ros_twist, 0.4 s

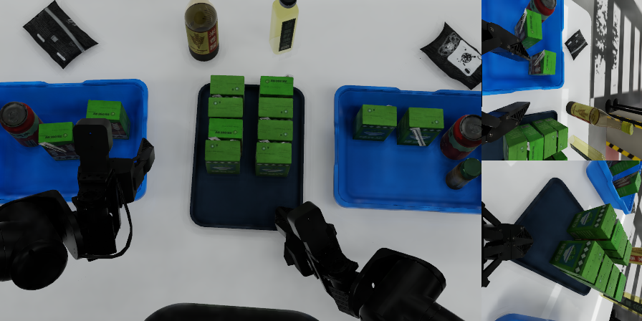R 373 -79 20, 60 40 -69, 56 -83 1, 0. L 462 203 154, 71 1 -71, 3 -100 1, 70. Camera 134 -10 1176, 28 1 -96, 3 -100 0

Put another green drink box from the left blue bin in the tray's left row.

right_twist: {linear: {x: 0.000, y: 0.000, z: 0.000}, angular: {x: 0.00, y: 0.00, z: 0.00}}
right_gripper: {position: 0.000}
left_twist: {linear: {x: 0.060, y: 0.254, z: -0.011}, angular: {x: 0.00, y: -0.01, z: 0.07}}
left_gripper: {position: 0.071}
